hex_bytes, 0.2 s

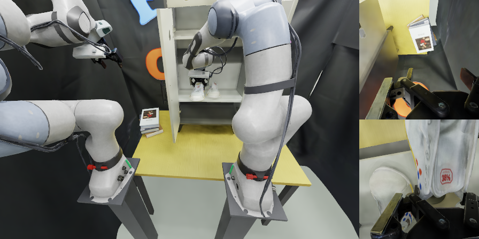R 123 470 1013, 4 99 15, -97 0 26, 69. L -361 212 778, 6 88 48, -99 0 12, 88. Camera 862, -3 59 80, 100 6 0

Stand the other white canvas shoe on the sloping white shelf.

61680D8B280F8747DEAB6800800800800800800000
